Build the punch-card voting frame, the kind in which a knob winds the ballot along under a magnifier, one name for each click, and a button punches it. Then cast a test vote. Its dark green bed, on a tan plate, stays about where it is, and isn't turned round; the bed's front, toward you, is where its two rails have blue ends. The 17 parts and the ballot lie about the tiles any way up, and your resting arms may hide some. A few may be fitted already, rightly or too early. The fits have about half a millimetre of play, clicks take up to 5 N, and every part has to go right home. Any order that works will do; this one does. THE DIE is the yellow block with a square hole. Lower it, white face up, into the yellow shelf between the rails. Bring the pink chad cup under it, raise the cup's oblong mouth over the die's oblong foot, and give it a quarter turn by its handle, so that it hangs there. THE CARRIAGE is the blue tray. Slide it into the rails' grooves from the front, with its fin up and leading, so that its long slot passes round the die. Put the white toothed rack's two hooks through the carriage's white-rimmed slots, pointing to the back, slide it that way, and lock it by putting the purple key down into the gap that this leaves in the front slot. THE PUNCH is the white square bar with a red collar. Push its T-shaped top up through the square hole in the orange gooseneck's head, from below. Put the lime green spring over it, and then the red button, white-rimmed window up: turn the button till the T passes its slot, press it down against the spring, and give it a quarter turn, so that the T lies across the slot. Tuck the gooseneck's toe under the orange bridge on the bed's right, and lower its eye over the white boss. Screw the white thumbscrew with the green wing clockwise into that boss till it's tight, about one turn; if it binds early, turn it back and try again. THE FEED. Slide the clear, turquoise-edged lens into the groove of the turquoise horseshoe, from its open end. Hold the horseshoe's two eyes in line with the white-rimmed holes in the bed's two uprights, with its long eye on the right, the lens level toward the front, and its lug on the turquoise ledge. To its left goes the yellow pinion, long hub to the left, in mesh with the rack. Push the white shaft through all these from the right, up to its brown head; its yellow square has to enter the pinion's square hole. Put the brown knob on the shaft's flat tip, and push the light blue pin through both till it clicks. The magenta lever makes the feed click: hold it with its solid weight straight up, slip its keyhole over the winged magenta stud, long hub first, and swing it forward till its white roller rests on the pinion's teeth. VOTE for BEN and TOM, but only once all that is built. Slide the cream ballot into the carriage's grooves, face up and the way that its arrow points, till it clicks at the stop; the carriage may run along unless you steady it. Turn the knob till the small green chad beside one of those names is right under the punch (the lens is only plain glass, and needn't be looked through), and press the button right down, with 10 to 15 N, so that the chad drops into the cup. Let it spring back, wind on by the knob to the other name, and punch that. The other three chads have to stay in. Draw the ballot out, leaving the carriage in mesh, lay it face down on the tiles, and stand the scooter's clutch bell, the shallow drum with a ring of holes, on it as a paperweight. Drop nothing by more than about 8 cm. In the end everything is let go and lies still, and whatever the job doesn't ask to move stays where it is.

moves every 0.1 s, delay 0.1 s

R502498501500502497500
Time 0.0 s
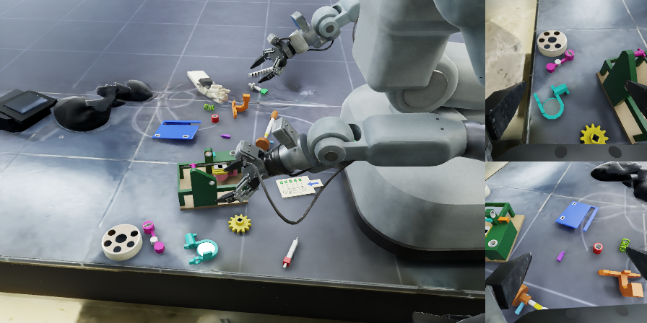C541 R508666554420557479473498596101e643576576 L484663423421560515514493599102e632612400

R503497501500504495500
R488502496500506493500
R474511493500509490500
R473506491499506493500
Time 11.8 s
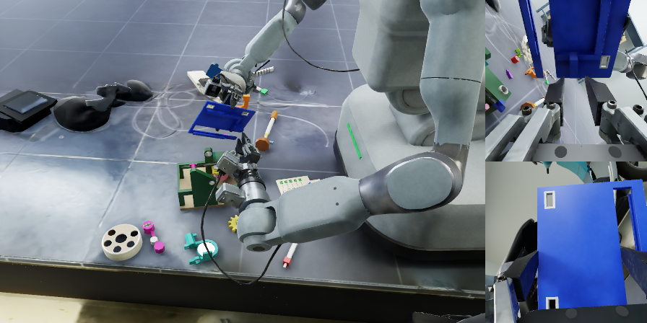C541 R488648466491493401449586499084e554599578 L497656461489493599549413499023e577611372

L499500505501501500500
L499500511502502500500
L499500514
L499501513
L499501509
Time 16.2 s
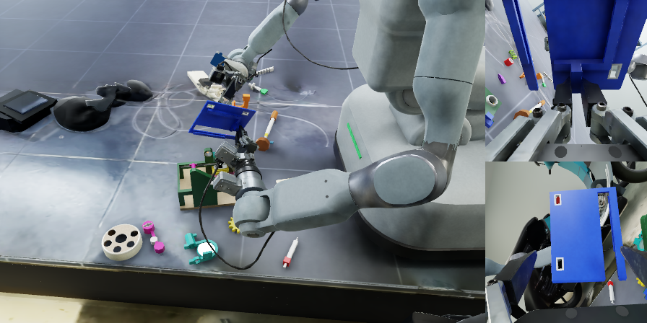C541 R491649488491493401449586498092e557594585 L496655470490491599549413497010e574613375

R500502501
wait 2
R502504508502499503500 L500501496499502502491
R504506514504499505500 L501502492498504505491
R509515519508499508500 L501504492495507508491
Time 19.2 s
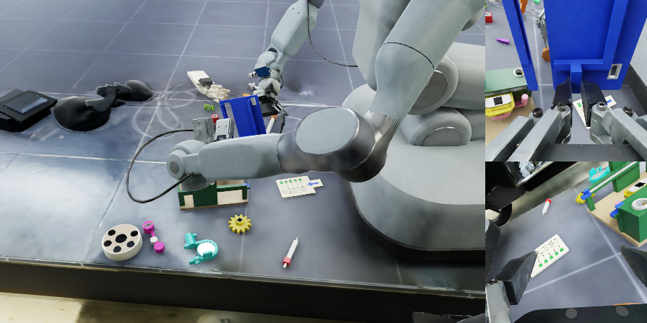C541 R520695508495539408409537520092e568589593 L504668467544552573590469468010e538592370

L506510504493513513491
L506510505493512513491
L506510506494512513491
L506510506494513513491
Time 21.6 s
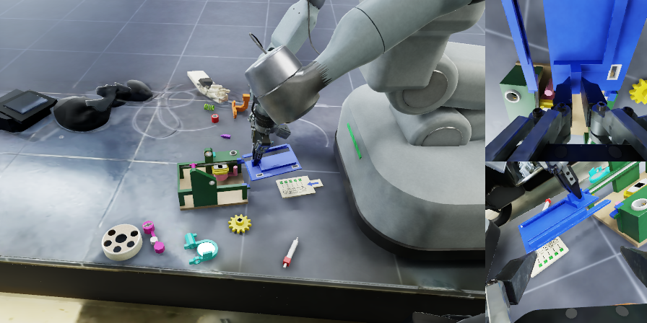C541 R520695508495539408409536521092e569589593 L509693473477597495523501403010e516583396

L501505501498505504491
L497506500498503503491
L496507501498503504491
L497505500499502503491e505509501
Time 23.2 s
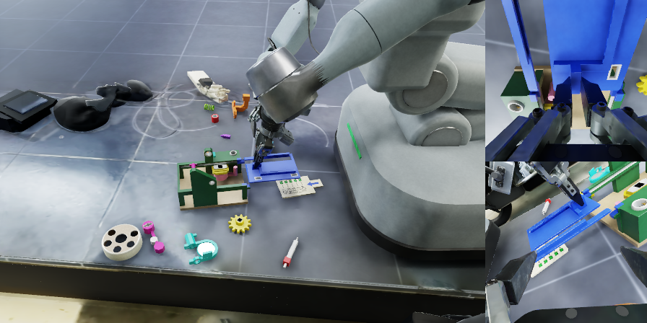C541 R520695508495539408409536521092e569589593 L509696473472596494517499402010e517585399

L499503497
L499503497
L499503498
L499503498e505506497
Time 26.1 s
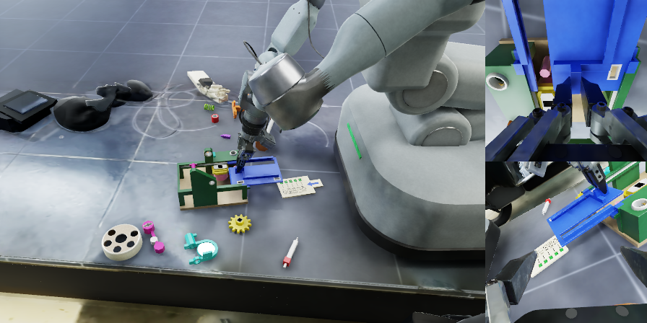C541 R520695508495539408409536521092e569589593 L495698470473596494517499401010e518586396

L492500498
L496500499
L498500499
L498500499
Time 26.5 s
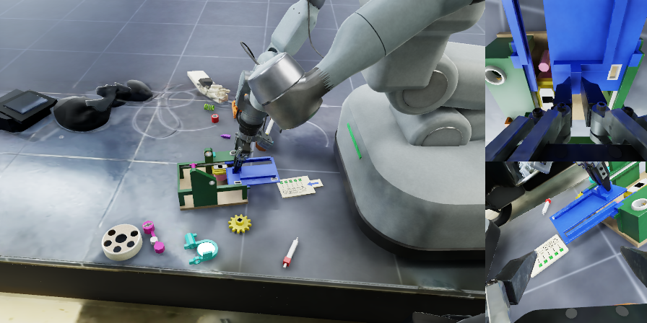C541 R520695508495539408409536521092e569589593 L493698470473596494517499402010e518586396

L498500499
L498500499
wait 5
L491500498
L482500497
L478500497
L479500497
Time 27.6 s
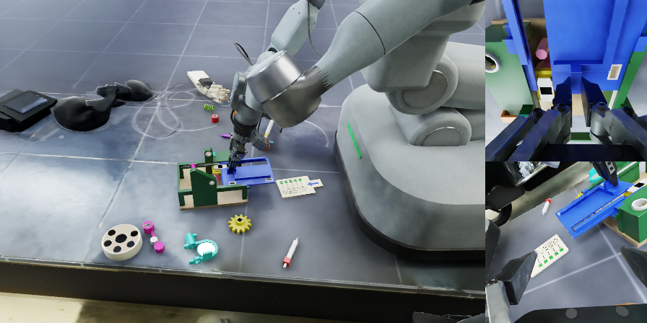C541 R520695508495539408409536521092e569589593 L487698469472596494517499402010e517585396

L480500497
L480500497e502503501
L479500497e502504502
L478501496
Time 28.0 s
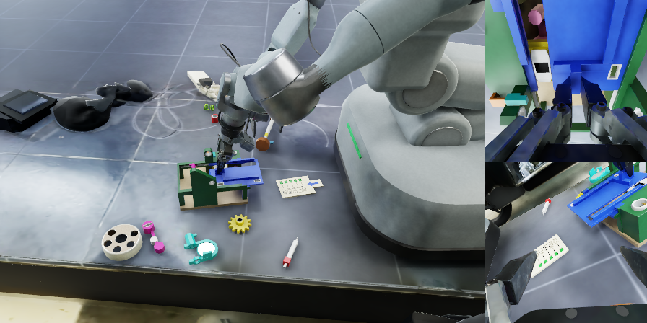C541 R520695508495539408409536521092e569589593 L478698468472596494517499402010e517585397

L477501496
L477501496
L480501497
L482501497
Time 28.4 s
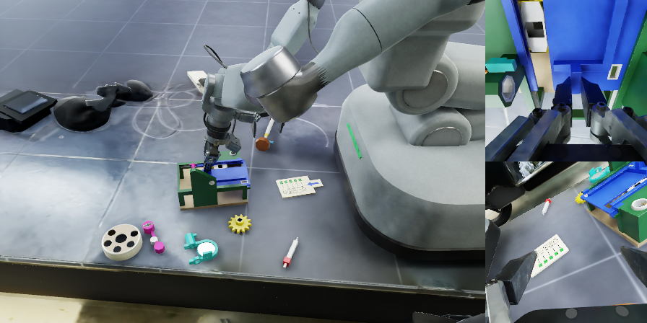C541 R520695508495539408409536521092e569589593 L467698466472596494517499402010e516584399

L485501498
L487501498e502505504
L492501498e503506503
L494501499
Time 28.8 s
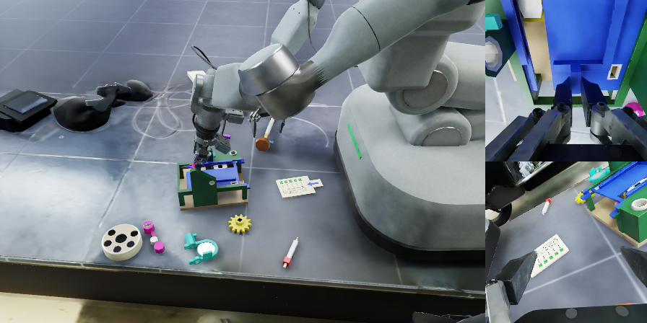C541 R520695508495539408409536521092e569589593 L462698465472596494517499402010e515584400

L494501499
L494501499
L495501499
L497501499
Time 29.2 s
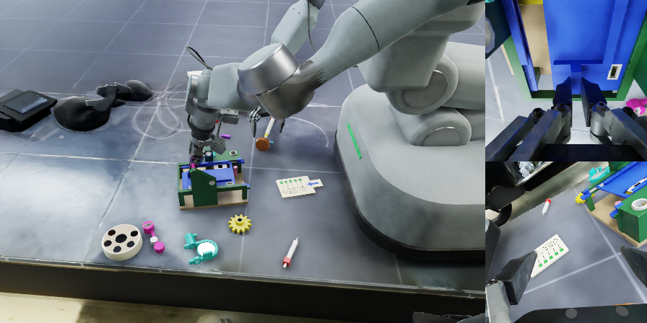C541 R520695508495539408409536521092e569589593 L459698465472596494518499402010e515584401

L498501500
L498501500
L498501500
Le503505501
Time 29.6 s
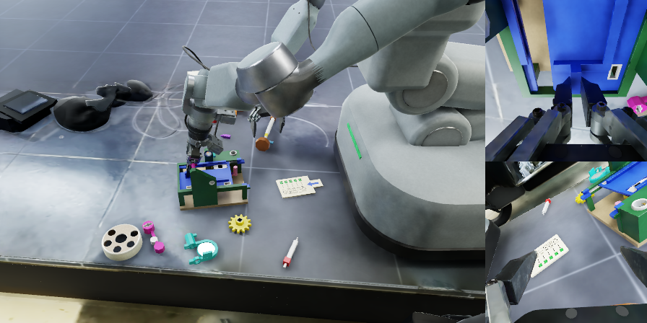C541 R520695508495539408409536521092e569589593 L458698465473596494517499402010e515584402

Le504506500
hold
hold
hold
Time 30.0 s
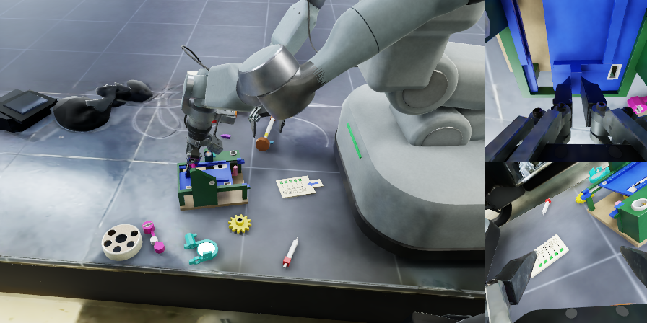C541 R520695508495539408409536521092e569589593 L458698465473596494517499402010e516585402

hold
L499501500500499500514
L499501500500499500509
L501501500500500499506
L502501498
L502501498
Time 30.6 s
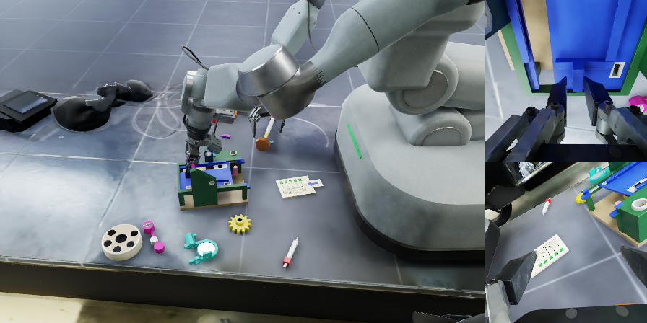C541 R520695508495539408409537521092e569589593 L457698465473596494518499402018e516585402

L502501498
L503496498
L504491499
L505483500
L506477501
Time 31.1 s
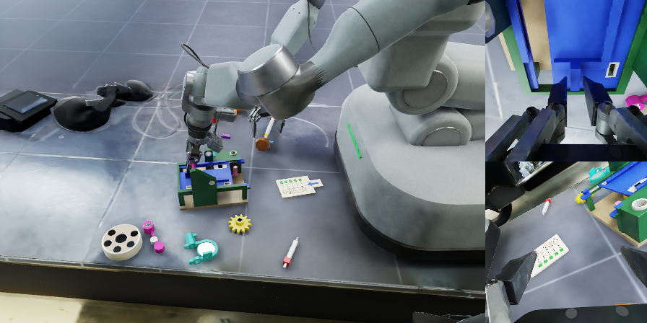C541 R520695508495539408409537521092e569589593 L459694465473596493518498402017e516584400

L503484502
L502493508
L503497508
L503498508
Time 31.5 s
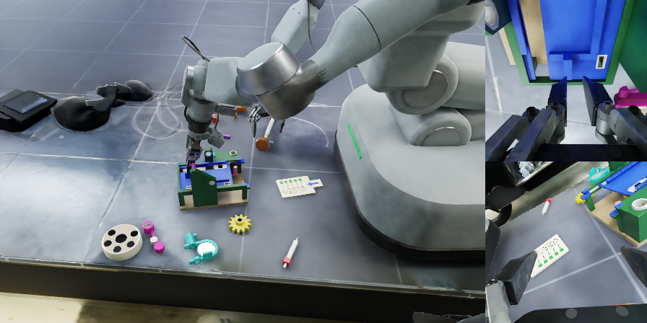C541 R520695508495539408409537521092e569589593 L459691463473596492518497402018e515583398

L502498507
L502498507
L501498506
L500499504
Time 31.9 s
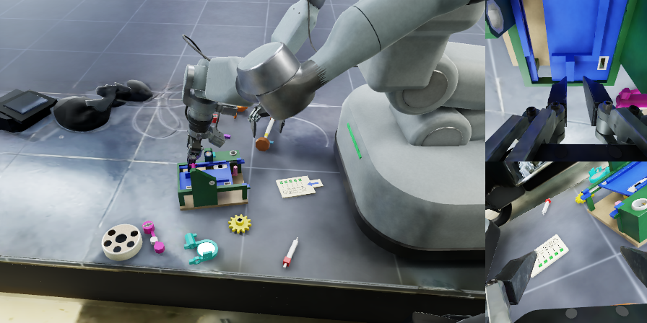C541 R520695508495539408409537521092e569589593 L459690464473596493518498402018e515583398

L500499503
hold
hold
hold
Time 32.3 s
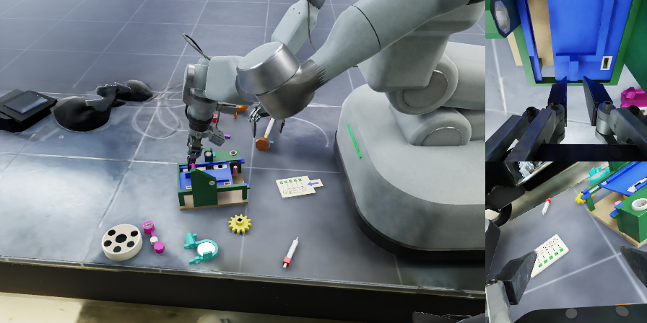C541 R520695508495539408409537521092e570588594 L459690465473596494518498402018e515583398

hold
R501499508502501499500
R501498516505503499500
R501498528510505498500
R502497532513505497500
R502496524510504498500
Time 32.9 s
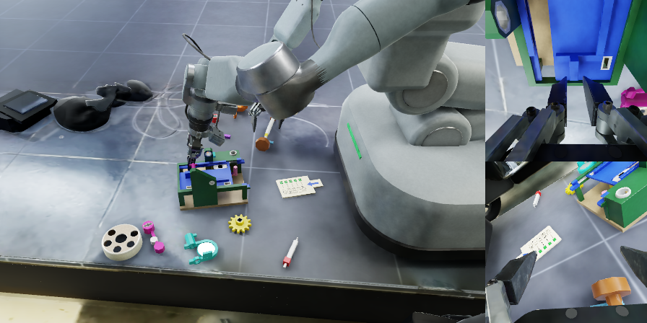C541 R520694521490553416412535533092e572580599 L459690465473596494518498402018e515583398

R503497522507503498500
R503500528508503498500
R500501537510504498500
R501500522506502499500
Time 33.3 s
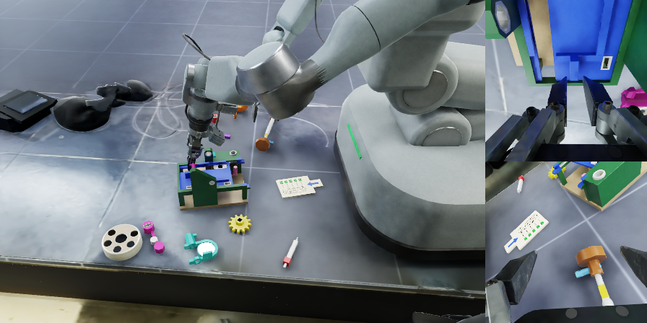C541 R520694532487563423415533541092e574572603 L459690465473596494518498402018e515583398

R501500521504502499500
R501501529506503498500
R500502539508504498500
R500500523505502499500e507493503
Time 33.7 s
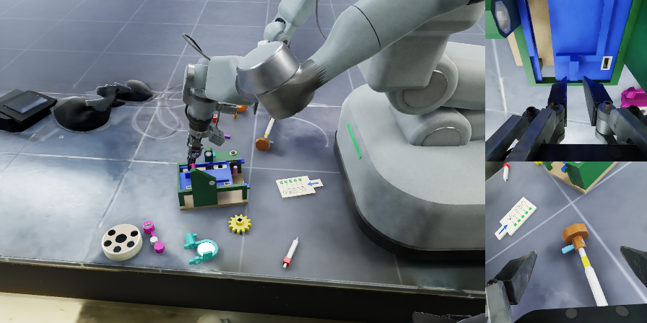C541 R520694544486570430417531547092e576566606 L459690465473596494518498402018e515583398

R501501522504502499488e507494502
R500501529505503499488
R499503539507503499491
R499502526505502499500
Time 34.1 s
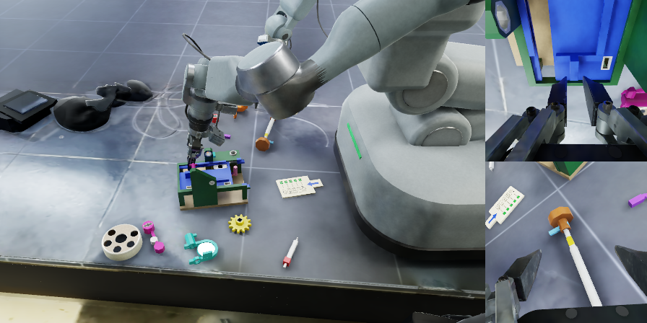C541 R520695554485574435419529551081e578563607 L459690465473596494518498402018e515583398

R499502525505502499489
R499502532506503499490
R499503541507504499493
R499502526504502499500
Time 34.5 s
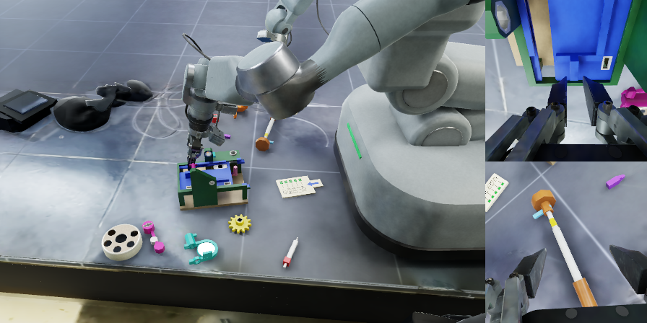C541 R520695565483579441421526556071e578560608 L459690465473596494518498402018e515583398

R500502525504502499489
R499502532506503499489
R498503541507503499493
R499502526504502499500
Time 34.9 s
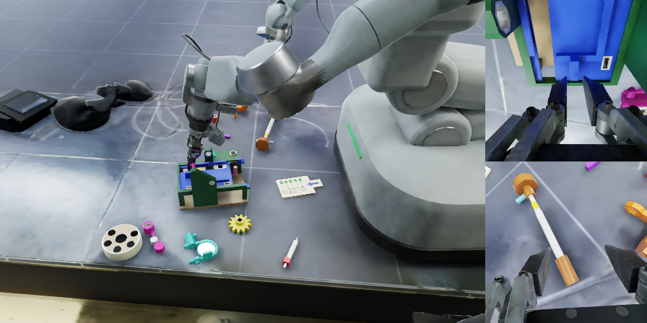C541 R520696577483583447424523560061e578558608 L459690465473596494518498402018e515583398

R498501526504502499489
R498502532505502499489
R498502541507503499493
R499501527505502500500
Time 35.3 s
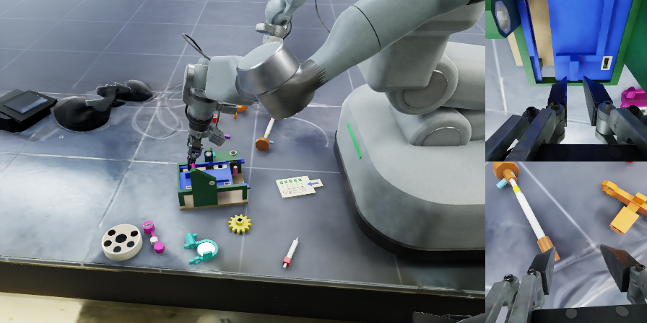C541 R520697588483587453426520564051e578558608 L459690465473596494518498402018e515583398

R499501526505502500489
R499503532505503499490
R499503540506503499493e503505499
R498501527504502499500e504504499
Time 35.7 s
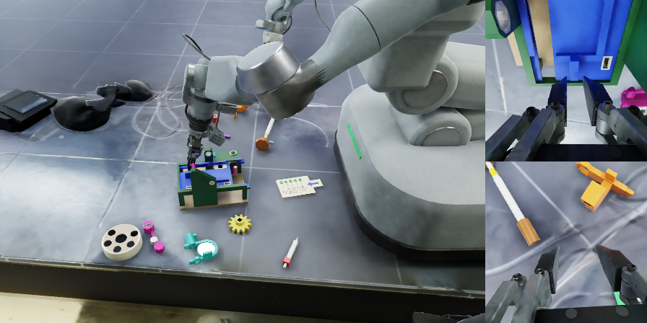C541 R519698600483590460428516567042e578558608 L459690465473596494518498402018e515583398

R499502525504503499489
R499504531506503499489
R500504539507503499492
R498501526504502500500
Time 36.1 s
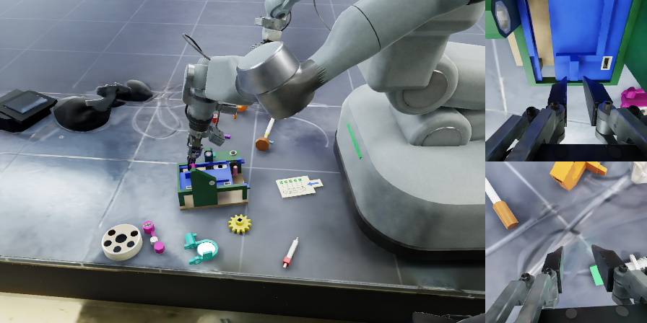C541 R519699612483593467431512571032e579559608 L459690465473596494518498402018e515583398

R498501526505502499494
R498503531506503499495
R498503538507504499500
R500502526505502499500
